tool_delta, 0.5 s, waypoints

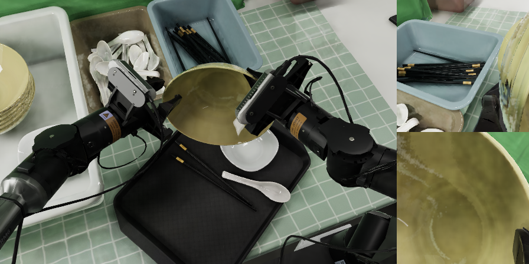R 94 482 351, -47 33 82, 55 -61 57, 4. L -59 528 347, 62 35 70, 71 13 -69, 40. Camera 749, 0 89 45, 100 0 0

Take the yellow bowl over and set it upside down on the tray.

R500500500500500500496 L498495518503499499499
